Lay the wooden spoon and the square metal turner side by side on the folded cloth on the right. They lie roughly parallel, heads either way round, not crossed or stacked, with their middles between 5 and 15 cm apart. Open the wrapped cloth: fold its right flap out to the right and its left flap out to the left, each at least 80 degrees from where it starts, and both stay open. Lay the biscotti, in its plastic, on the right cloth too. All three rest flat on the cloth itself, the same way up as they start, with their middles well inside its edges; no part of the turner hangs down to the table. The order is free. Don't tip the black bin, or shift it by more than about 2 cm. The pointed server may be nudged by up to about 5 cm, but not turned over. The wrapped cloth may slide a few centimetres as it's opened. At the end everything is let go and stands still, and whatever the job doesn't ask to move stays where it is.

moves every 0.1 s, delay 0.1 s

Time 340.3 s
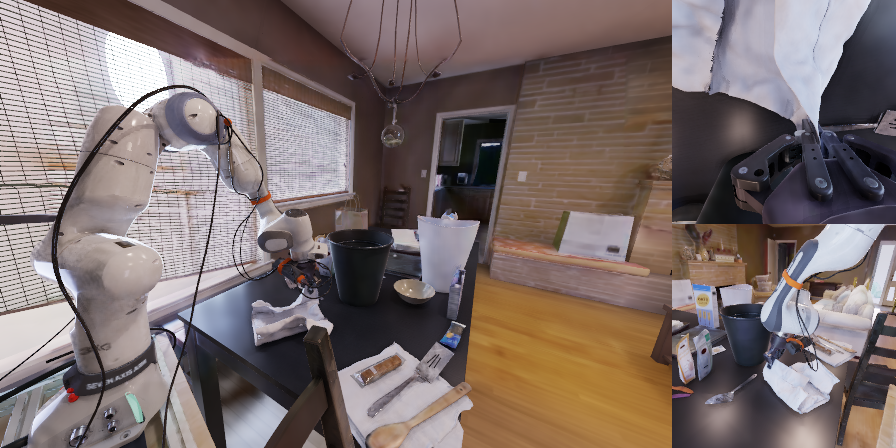C512 R477619457513597522427494568007e408476392

R494502493473502491493
R494503495467502490493
R496505496464503488493
R502506497463504485493
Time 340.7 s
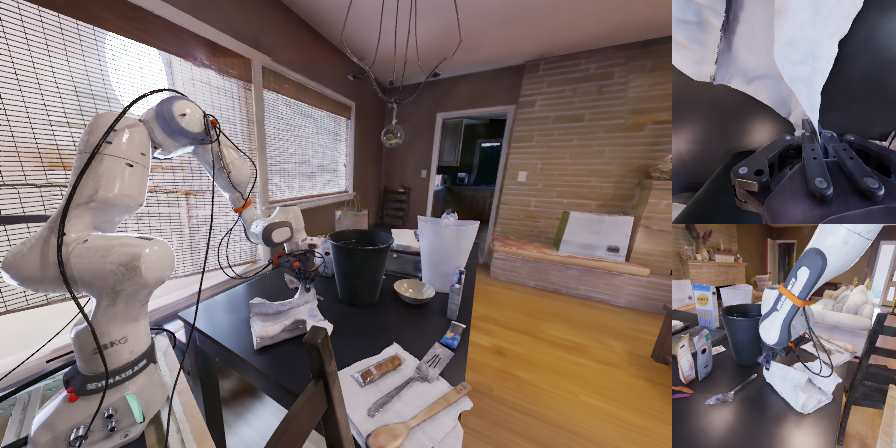C512 R472619460521598498425518564007e395481400

R507508495462504484493
R510509493461503483493
R511510490460503482493
R512511488460504481493
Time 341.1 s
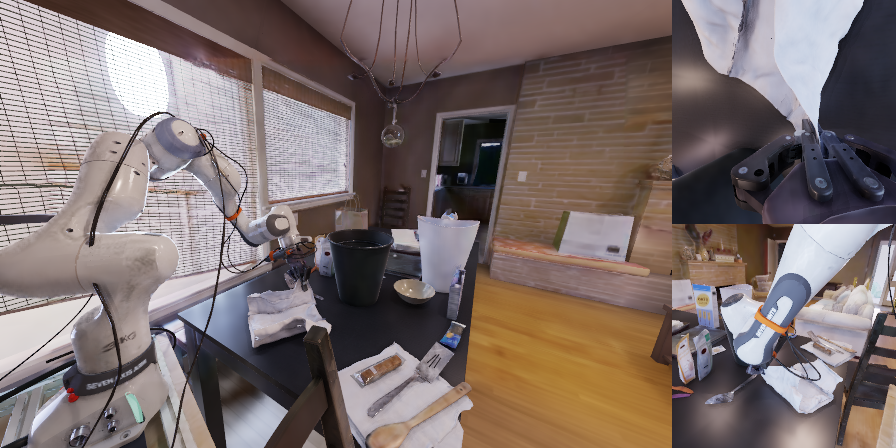C512 R470622463534588466428547551007e383494413

R512510487462504482493
R512509487464504482493
R513506487470504485493
R514503486476504487493
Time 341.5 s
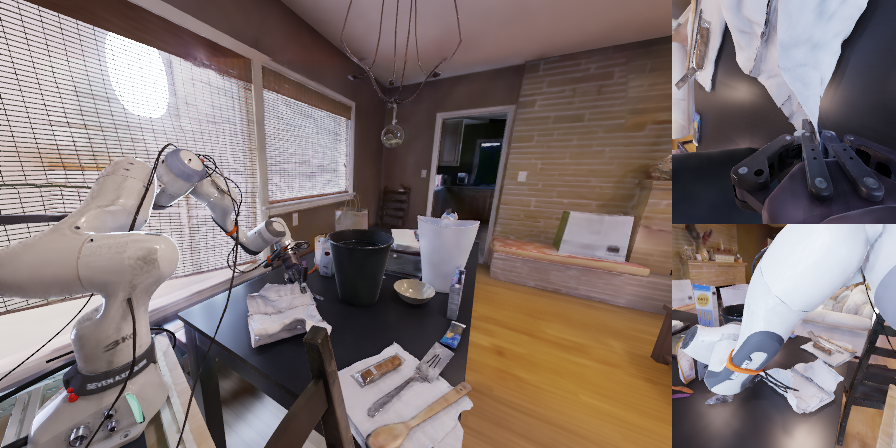C512 R469626464547566441436571530007e377512424

R515499486485505491493
R515496485491506494493
R515492485495506496493
R514491486497506497493
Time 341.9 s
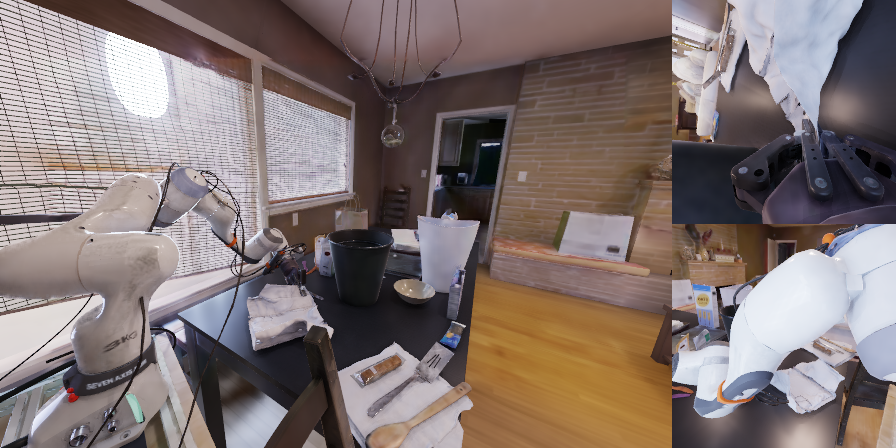C512 R470628464551556435441578521007e376523427

R514490486498506498493
R513490486498506498493
R510491488499505498493
R505493492499503499493
